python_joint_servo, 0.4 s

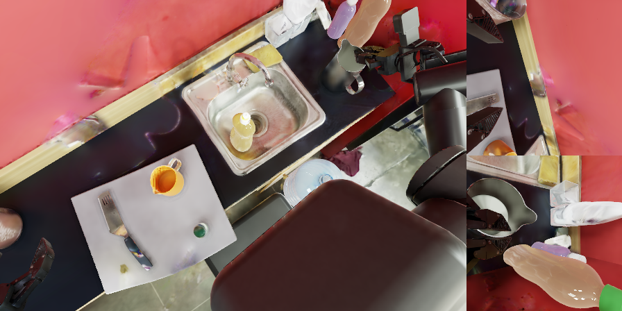R joints 18 -25 -41 -110 -5 55 39, 354 -593 123, 66 -10 -74, -9 -99 5, 10. L joints 3 7 46 -128 -31 47 -90, 384 437 249, 76 -32 -57, -38 -92 2, 103. Camera 163 19 885, 18 -12 -98, -56 -83 0
right.servo_j([0.323, -0.438, -0.720, -1.927, -0.087, 0.956, 0.672])
right.gripper.move(0.010)
left.servo_j([0.049, 0.125, 0.808, -2.239, -0.536, 0.816, -1.575])
left.gripper.move(0.103)

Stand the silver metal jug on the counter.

right.servo_j([0.322, -0.435, -0.716, -1.920, -0.086, 0.949, 0.670])
right.gripper.move(0.039)
